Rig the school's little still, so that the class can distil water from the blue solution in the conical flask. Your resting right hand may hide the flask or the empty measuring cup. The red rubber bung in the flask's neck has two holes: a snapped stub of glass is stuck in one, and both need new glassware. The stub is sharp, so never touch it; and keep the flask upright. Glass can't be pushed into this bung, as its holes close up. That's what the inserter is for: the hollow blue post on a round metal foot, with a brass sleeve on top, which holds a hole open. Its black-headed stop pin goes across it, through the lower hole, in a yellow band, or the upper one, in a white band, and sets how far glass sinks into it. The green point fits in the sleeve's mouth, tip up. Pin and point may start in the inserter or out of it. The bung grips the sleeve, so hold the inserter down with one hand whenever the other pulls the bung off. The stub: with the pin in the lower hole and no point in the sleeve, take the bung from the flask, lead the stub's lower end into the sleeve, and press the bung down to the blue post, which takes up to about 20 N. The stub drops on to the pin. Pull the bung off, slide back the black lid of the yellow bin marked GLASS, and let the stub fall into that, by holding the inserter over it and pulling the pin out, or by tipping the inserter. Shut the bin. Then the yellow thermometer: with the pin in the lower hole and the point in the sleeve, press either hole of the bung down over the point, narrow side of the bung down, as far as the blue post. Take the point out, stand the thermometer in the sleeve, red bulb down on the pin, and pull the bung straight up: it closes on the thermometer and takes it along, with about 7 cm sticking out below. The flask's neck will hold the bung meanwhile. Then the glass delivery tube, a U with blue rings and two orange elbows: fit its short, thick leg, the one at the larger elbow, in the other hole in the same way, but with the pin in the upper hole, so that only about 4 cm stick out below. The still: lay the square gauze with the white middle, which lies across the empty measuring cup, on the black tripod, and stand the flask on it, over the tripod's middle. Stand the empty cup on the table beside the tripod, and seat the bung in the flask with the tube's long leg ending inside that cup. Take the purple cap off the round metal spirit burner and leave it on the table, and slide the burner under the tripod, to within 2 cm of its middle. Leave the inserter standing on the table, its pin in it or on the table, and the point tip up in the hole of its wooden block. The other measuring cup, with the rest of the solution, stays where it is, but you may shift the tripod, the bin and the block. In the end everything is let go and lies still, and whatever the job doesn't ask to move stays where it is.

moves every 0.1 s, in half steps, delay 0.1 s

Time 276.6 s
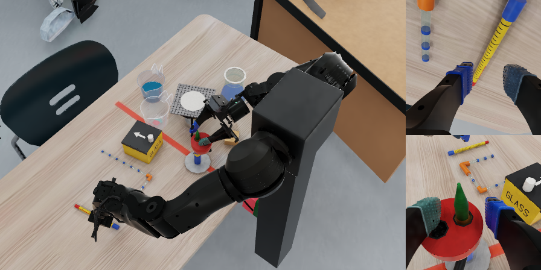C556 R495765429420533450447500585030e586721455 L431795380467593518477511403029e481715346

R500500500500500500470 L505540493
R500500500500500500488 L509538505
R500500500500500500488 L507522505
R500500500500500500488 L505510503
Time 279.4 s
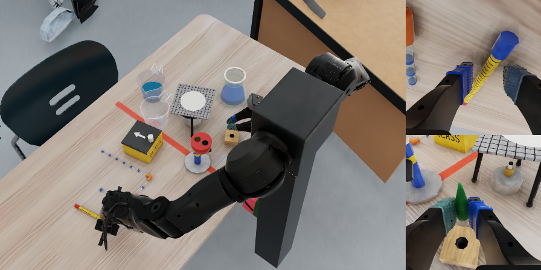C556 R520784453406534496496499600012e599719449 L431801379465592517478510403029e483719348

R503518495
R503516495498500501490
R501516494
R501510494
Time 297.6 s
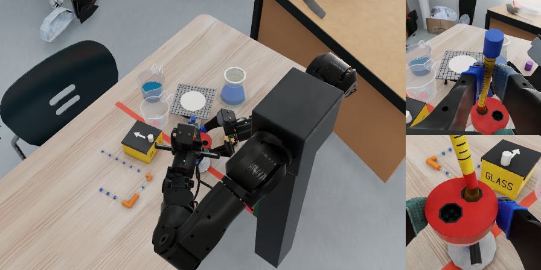C556 R498771428407534484483499599061e592725447 L495740424519513597598499481009e489709326

R516526500498500488490
R516526500498500488490
R517526502500502490490
R515526503500500490490
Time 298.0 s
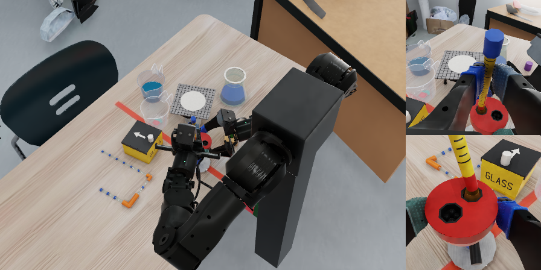C556 R498771428407534485483499599061e592725447 L495740424519513597598499481009e489710326

R517526502501500489490
R516526500500502487490
R514526501500502487490
R514526501500500490490
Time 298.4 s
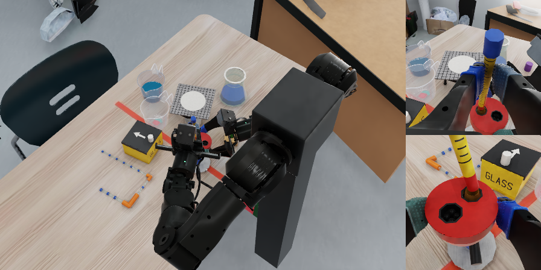C556 R498771428407534485483499599061e592725447 L495740424519513597598499481009e489710326

R517526502500500490490
R515526503500500490490
R514526501500502487490 L501502502502500499492
R514526501500502487490 L502508499
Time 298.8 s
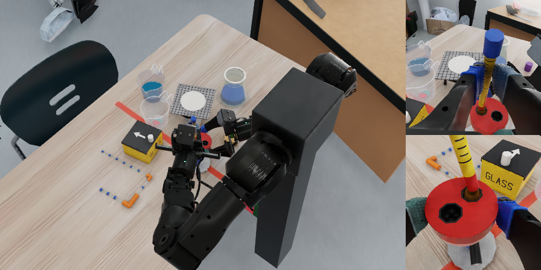C556 R498771428407534485483499599061e592725447 L495740424519512597598499481009e489710326

R516526500498500488490 L502514496496500498492
R517526502500500490490 L501514494
R515526503500500490490 L499512493494500499492
R514526501501500489490 L499512493
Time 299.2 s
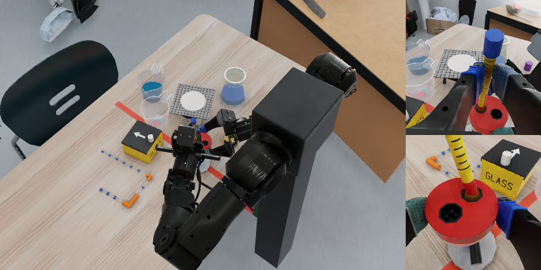C556 R498771428407534484483499599061e592725447 L495741424519512597598499481009e490710326

R515526503501502489490 L501514492
R515526503500502487490 L501514492
R516526500498500488490 L501514492493500501492
R514526501498502488490 L501514494493500501492
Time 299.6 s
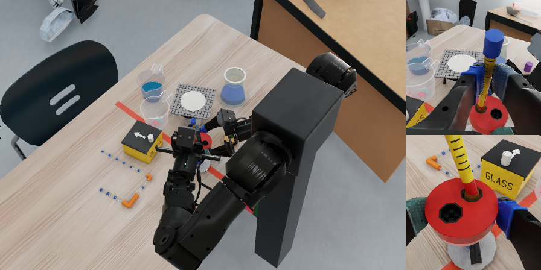C556 R498771428407534484483499599061e592725447 L495742423518512598598498482009e490710326

R515526503500502490490 L501514494493500501492
R515526503501502489490 L501512494493500501492
R515526503500502487490 L502512493494502499492
R515526503498502488490 L499512493494502499492
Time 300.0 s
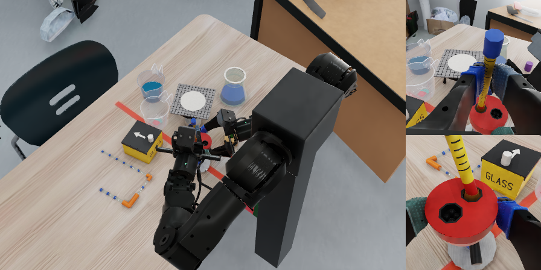C556 R498771428407534484483499599061e592725447 L495742423518512598598499482009e490710326

R517526502498500488490 L499512493
R515526503500502490490 L501512494493500501492
R515526503500502490490 L501512494493500501492
R515526503500502490490 L501512494494500499492
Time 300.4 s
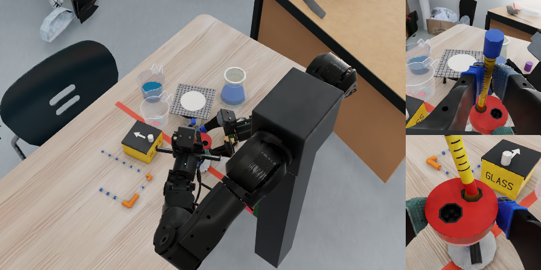C556 R498771428407534484483499599061e592725447 L495742423518512598598499482009e490710326

R515526503501502489490 L499512493
R515526503500502490490 L499512493
R515526503498500488490 L501512494494500499492
R515526503498500488490 L501512494493500501492
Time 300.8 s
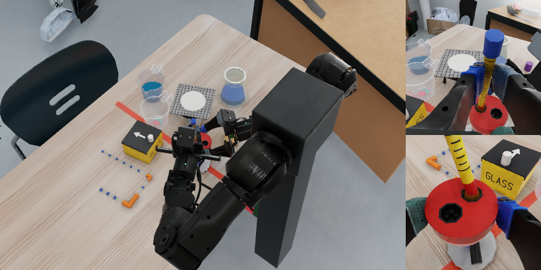C556 R498771428407534484483499599061e592725447 L495742423518512598598499482009e490710326

R515526503501502489490 L501512494493502501492
R515526503501502489490 L501512494
R517526502498502488490 L499512493
R515526503498502488490 L499512493
R515526503500502490490 L499512493
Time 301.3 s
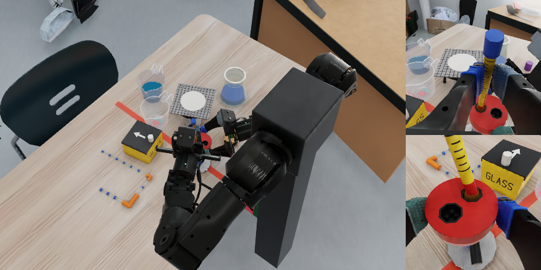C556 R498771428407534484483499599061e592725447 L495742423518512598598499482009e490710326

R515526503501502489490 L499512493
R517526502501502489490 L499510493
R517526502498502488490 L501510494
R517526502498502488490 L500508497
R515526503498502488490 L500508497
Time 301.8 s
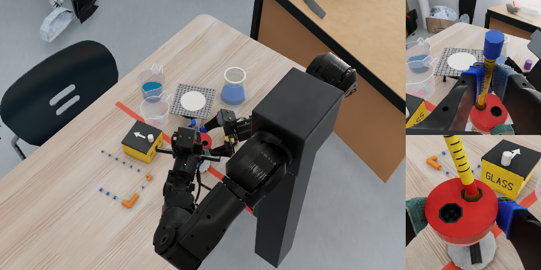C556 R498771428407534484483499599061e592725447 L495742423519513597598499481009e490710326

R515526503501502489490 L503508503491500502492
R515526503501502489490 L503508507487500503492
R516526500500500490490 L505506509487500503492
R516526500498500488490 L503506510486500501492
R517526502501500489490 L504506512486500501492
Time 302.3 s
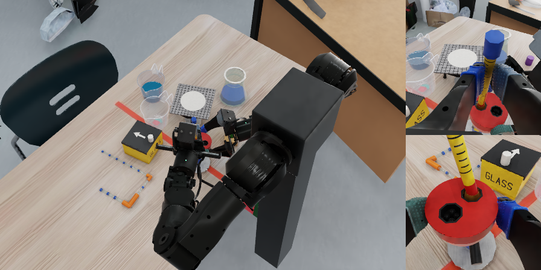C556 R498771428407534485483499599061e592725447 L496742425518520596598498482009e489710327

R517526502500502487490 L504506512487500503492
R517526502500502487490 L504506512487500503492
R517526502500500490490 L504504515487500503492
R517526502500500490490 L503504513487500503492
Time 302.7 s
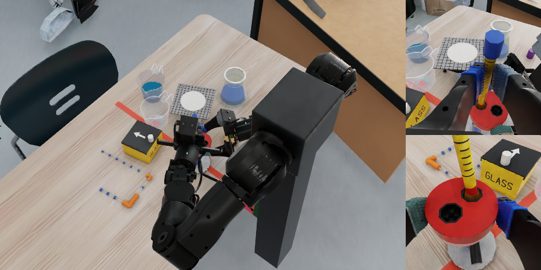C556 R498771428407534485483499599061e592725447 L496743427518529594598499482009e488710328

R517526502500500490490 L504502515488500502492
R515526503500502487490 L504498515488500502492
R515526503500502487490 L504494515491500502492
R515526503498502488490 L503498510
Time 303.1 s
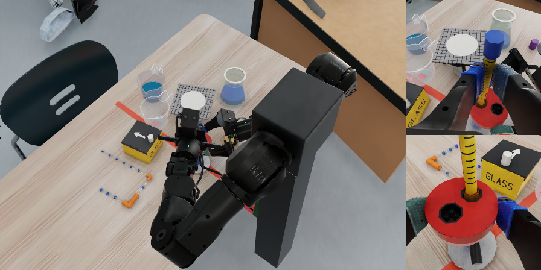C556 R498771428407534484483499599061e592725447 L497744429517537591598499482009e487711330

R515526503500502490490 L502504509
R517526502500500490490 L501508507
R517526502501500489490 L502508506
R517526502501500489490 L501508504
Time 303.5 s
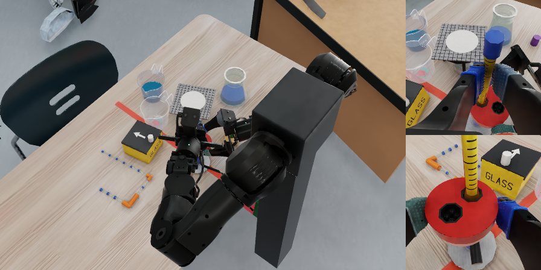C556 R498771428407534484483499599061e592725447 L497746430517538591598499482009e487712330

R517526502501502489490 L503510503
R515526503500502490490 L501510504
R516526500498500488490 L501510504
R517526502498502488490 L501510504
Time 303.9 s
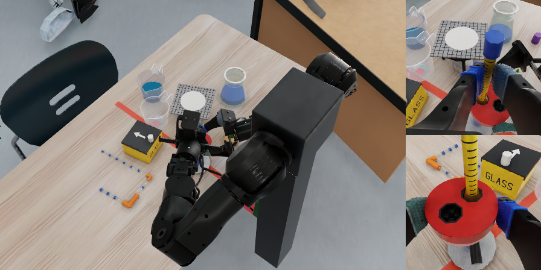C556 R498771428407534485483499599061e592725447 L497749430517538591598499481009e488713331

R517526502501500489490 L503506503
R517526502501500489490 L503510503
R517526502498502488490 L503512503
R515526503498502488490 L503514503
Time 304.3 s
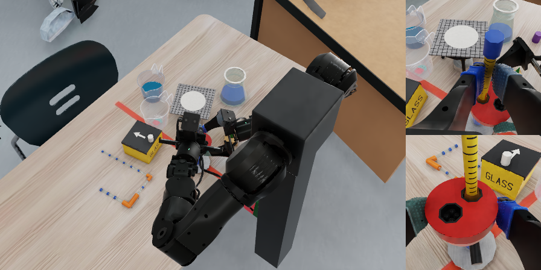C556 R498771428407534484483499599061e592725447 L497751430517538591598499482009e488714332

R517526502498502488490 L503512503
R517526502501500489490 L503512503
R517526502501500489490 L500514503
R517526502500502490490 L500508503
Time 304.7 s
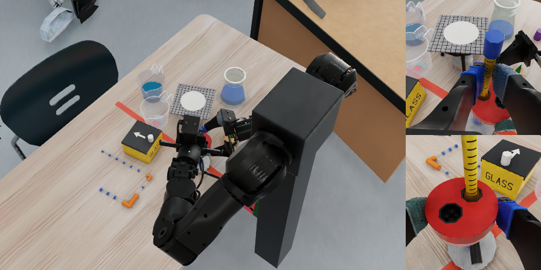C556 R498771428407534484483499599061e592725447 L497754430517537591598499482009e488715332

R517526502498502488490 L500508503
R517526502498502488490 L501512502
R517526502501500489490 L501518502
R516526500501500489490 L501518502
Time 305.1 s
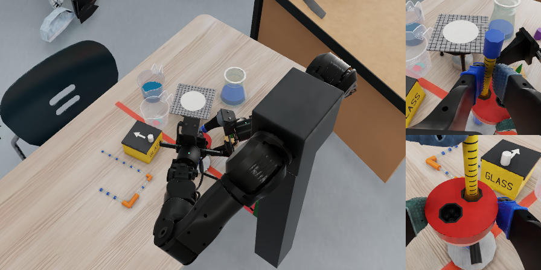C556 R498771428407534485483499599061e592725447 L497755430518537591598499481009e488716333

R517526502498502488490 L501518502
R515526503498502488490 L501514502
R517526502498502488490 L501510502
R517526502501502489490 L500504500
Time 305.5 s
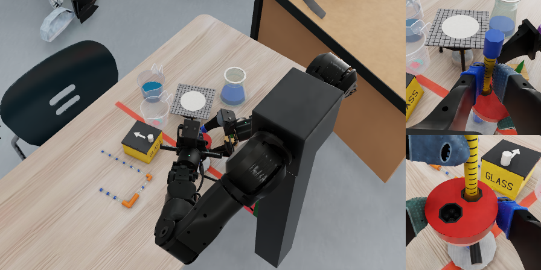C556 R498771428407534484483499599061e592725447 L497758430517537591598499481009e489718333

R515526503501502489490
R516526500498500488490 Le507508499
R516526500498500488490 Le507508499
R515526503498502488490
